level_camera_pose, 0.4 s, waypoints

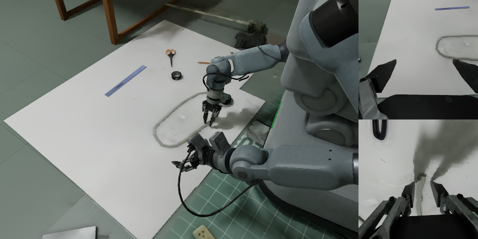R 144 1047 896, -11 97 -22, 72 -8 -69, 32. L 11 836 576, -61 60 52, 65 0 76, 101. Camera 1064, 0 75 66, 100 0 0
R536762474489597478572492431032 L503709394439560552565500576101

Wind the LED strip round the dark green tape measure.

R536762474489597479572493431010
